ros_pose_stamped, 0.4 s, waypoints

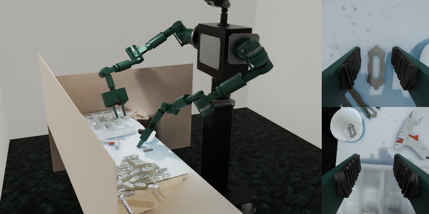R 516 -241 149, -18 42 -89, 98 18 -11, 45. L 446 -50 20, 41 -28 -86, -57 -82 0, 43. Camera 944 1679 916, -32 -88 -34, -94 34 0
right_pose: {position: {x: 0.5156, y: -0.2412, z: 0.1487}, orientation: {x: -0.630, y: -0.741, z: -0.104, w: 0.207}}
right_gripper: {position: 0.0455}
left_pose: {position: {x: 0.4460, y: -0.0502, z: 0.0203}, orientation: {x: 0.922, y: -0.288, z: 0.248, w: 0.077}}
left_gripper: {position: 0.0429}

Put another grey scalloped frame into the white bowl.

right_pose: {position: {x: 0.5155, y: -0.2414, z: 0.1486}, orientation: {x: -0.631, y: -0.741, z: -0.104, w: 0.207}}
right_gripper: {position: 0.0460}
left_pose: {position: {x: 0.4446, y: -0.0514, z: 0.0205}, orientation: {x: 0.921, y: -0.290, z: 0.248, w: 0.078}}
left_gripper: {position: 0.0245}
